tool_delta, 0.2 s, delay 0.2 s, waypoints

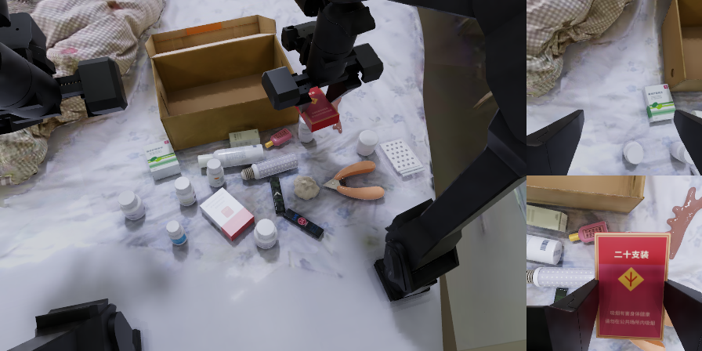R 91 426 419, -4 99 14, 93 -2 38, 45. L -272 340 319, -15 85 50, 96 0 27, 72. Camera 552, 0 85 53, 100 0 0

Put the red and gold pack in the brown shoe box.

R555467490497501504496 L455509527500485500492
